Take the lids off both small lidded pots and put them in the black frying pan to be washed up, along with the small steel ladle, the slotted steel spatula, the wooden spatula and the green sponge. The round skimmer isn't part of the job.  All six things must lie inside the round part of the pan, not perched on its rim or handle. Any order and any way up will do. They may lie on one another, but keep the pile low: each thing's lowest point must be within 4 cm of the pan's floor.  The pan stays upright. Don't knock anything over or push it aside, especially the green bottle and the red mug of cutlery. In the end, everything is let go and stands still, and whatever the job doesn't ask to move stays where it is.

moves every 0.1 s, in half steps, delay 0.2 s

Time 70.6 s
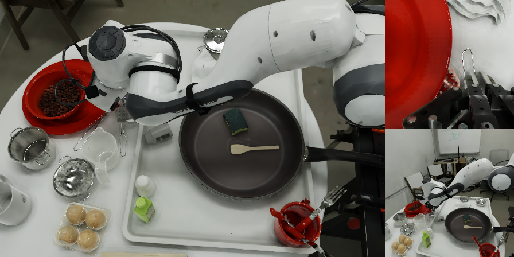C563 R454698373489596527596503527008e573602330

R531508496
R533508496
R533508498
R531508500
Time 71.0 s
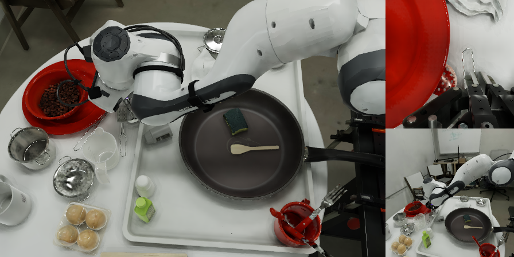C563 R455698373488596526596504528008e572596331

R526508503
R520508504
R515502505
R511494504
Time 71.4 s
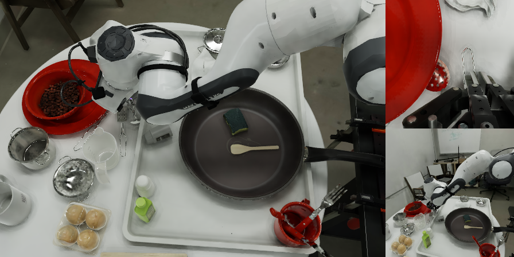C563 R458698372489596525596504527008e572590332

R509488504499502494500
R505482505496504489500
R500480508496504489500
R492480509495504493500
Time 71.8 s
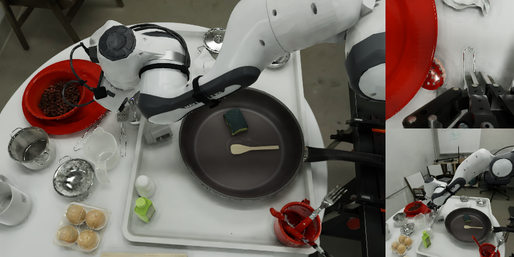C563 R459698372490596525596503527008e572589332

R480484508496500497520
R474494509496500499520
R476500508496498499517
R477504506496498501508
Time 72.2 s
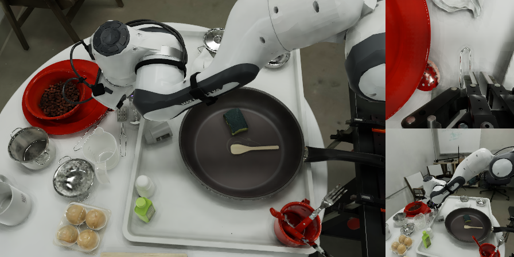C563 R461696373495597525597499525015e572589332

R481502503
R482498501
R484492501
R484488501
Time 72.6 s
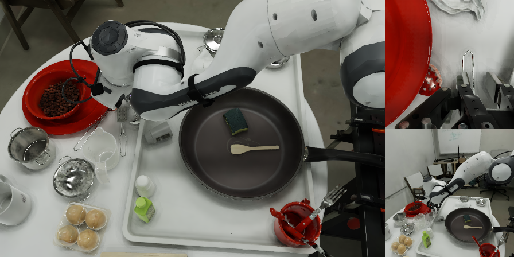C563 R460698373495597524597499524028e572594332

R486488499
R486488499
R484488501
R482488501
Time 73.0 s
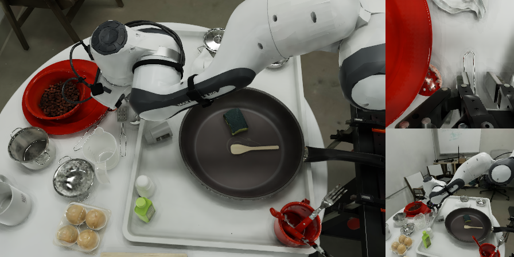C563 R460698373495597523597499525028e572595332

R482488501
R482488501
R482488501
R482488501
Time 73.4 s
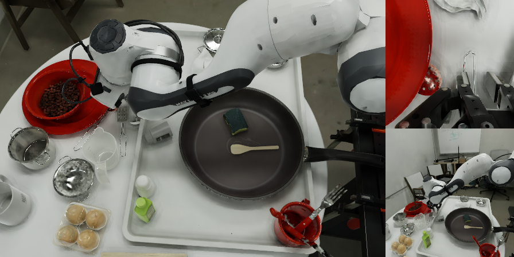C563 R460698373496597523597498525028e572596332

R482488501
R482488501
R482482501
R482476501
R480472500
R480468500
R476466499
R474466499
R474466499
R471466503
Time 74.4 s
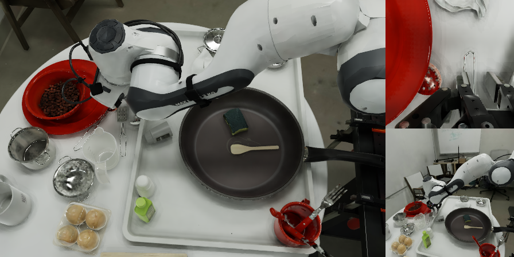C563 R460698373496597522597498526028e572597332

R471466505503500507500
R472466507503500507500
R472466509503500507500
R472466509503500507500
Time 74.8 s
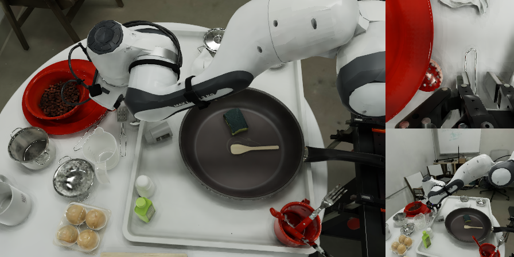C563 R460698372497598522597497526028e572598331

R472466509503500507500
R473466511503500507500
R475468512503500507500
R482474511503500505500
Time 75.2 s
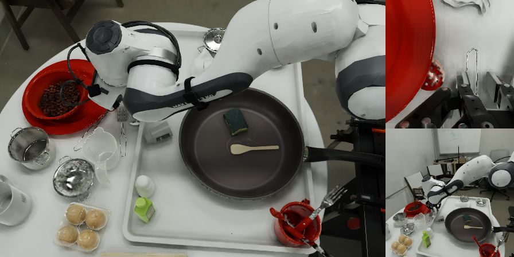C563 R459697372497598522597497526028e572599331

R490484508e500494500
R497494506e500490502
hold
hold
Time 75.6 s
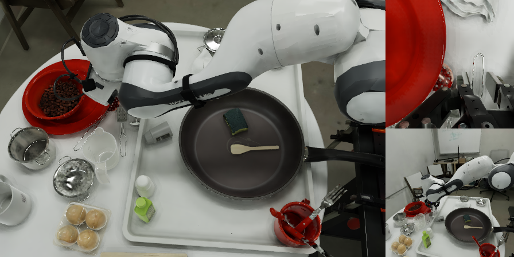C563 R456693373494597522597500526028e572601330

hold
hold
hold
hold
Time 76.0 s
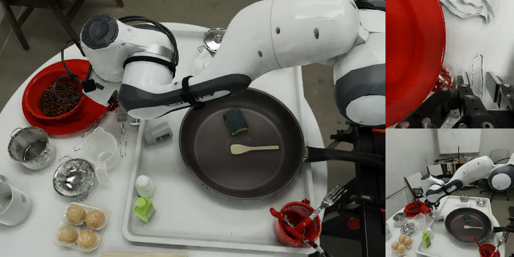C563 R456694373495597523597499526028e572601330

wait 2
R505502495
R512506492500502502500
R514512492
R516512493
R515510497
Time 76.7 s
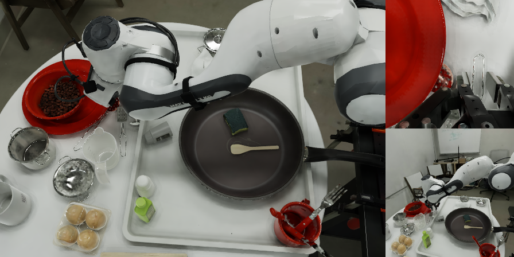C563 R456695373494597523596500526028e572600330

R511508498
R506506499
R504506501
R502508502
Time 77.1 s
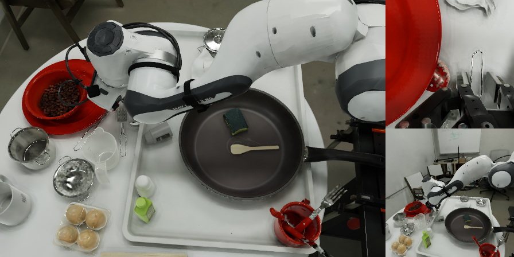C563 R458698372494597523596499526028e572599330

R502510502
R502510500
R502510500
R500508502
R500508502
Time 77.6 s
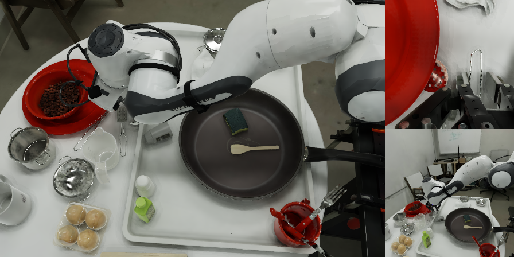C563 R458698372495597523596499526028e572599330

R500508502
R500508502
R500508502
R500508502
R502508502
R502508500
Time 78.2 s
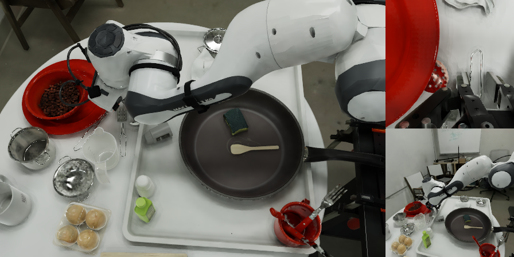C563 R458698372494597523597500525028e572599330

R502508500
R504508501500498500472
R504508501500498500472
R504508501500498500475
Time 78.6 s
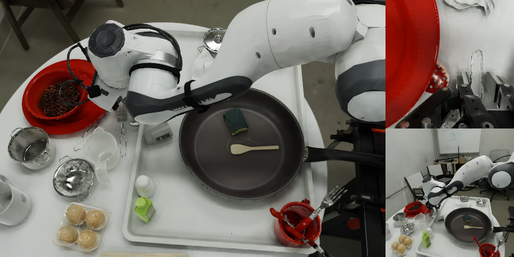C563 R458698372494597523597500525026e572599330

R507502497500498500485
R509502498500498498487
R511502498500500498487
R511502498501500496487
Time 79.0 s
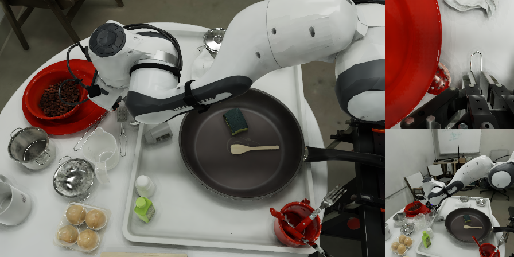C563 R457698372493597523597501525014e572599330

R511502498
R511502498
R511502498
R511502498
R511502498
R511502498
R511502498
R511502498
R511502498
R511502498
R511502498
R511502498
R509500498500510500490
R509498498498522502490
R509496498497530504490
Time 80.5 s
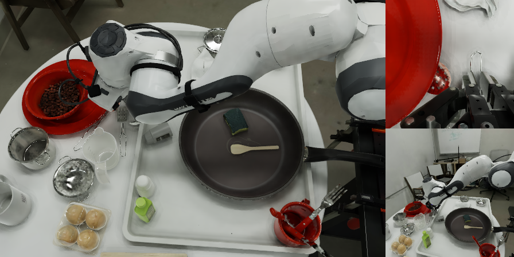C563 R457698372493597523597502524014e572598330

R509494496497532504490
R507480495498522502490
R507468493498514500490
R507436493498506498490
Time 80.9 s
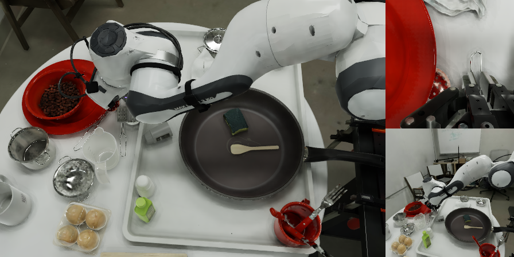C563 R457698373493597524599505511014e572598330

R507402493
R524370482
R544352470499498496490
R576378455499496494490
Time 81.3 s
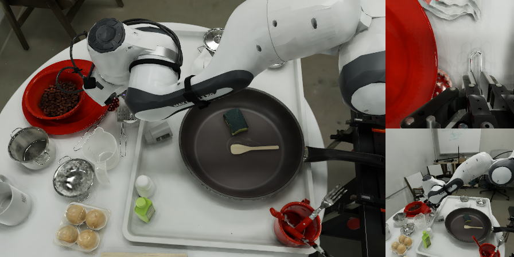C563 R457693373492597524600506508014e572592331

R602408444500494492490
R626446436498494487490
R645482432499494484490
R648496430501494486490
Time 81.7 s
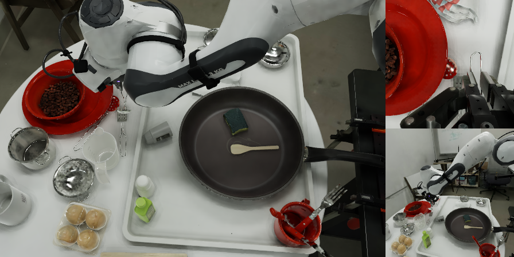C563 R458676368489597523599509509014e574571330

R633486433504494491490
R595472451503494494490
R588462454505494497490
R586460453505494497490
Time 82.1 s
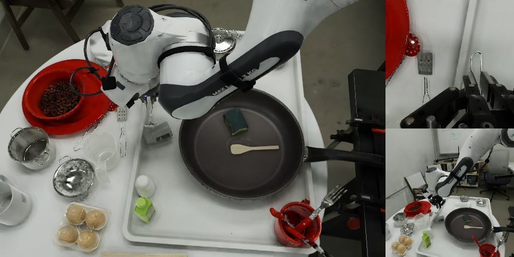C563 R475679359494597521599504511013e578556328

R591462448507494497490
R571464460507494497490
R573466459506494499490
R575466457504494499490
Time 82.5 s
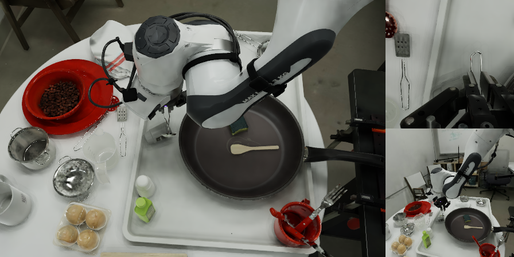C563 R486679352495598521599503513013e583547326

R585470451504492499490
R564468461504494499490
R564480461506494499490
R564490461506492499490
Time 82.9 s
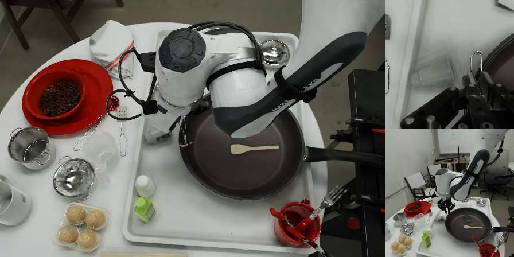C563 R496679346495598521599502515013e586540323

R569502456506492499490
R558520464506492499490
R539528475506492501490
R521528486506494501490
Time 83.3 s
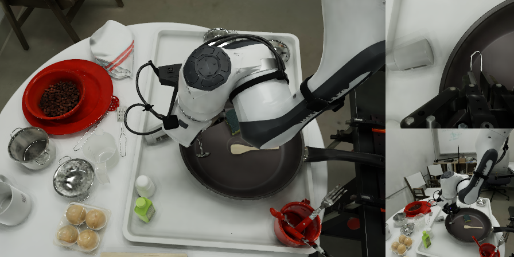C563 R505682340496598521599500517013e588537321

R507526493504494501490
R499524496504494501490
R493520497504494501490
R488516498506496501490
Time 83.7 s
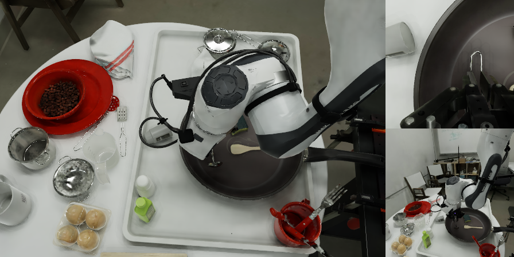C563 R511688337496598522598500518013e587538319

R486512499506496501490
R484510499506496503490
R480508500506496503490
R480508500506496503490
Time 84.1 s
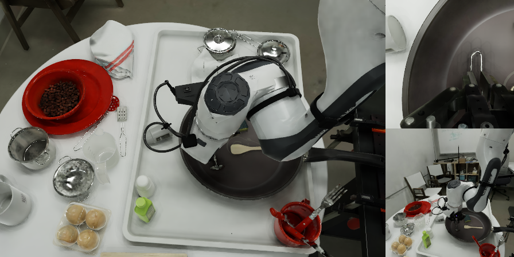C563 R513692336497598521598499518013e586540319

R479504502506496501490
R477500502506496501490
R475494503506494503490
R473492503506494503490
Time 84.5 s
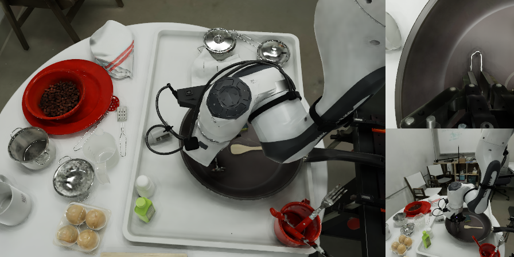C563 R514695336497598521598500518013e584541318

R475490503506496503490
R475490503506496501490
R479492502506496501490
R486496501
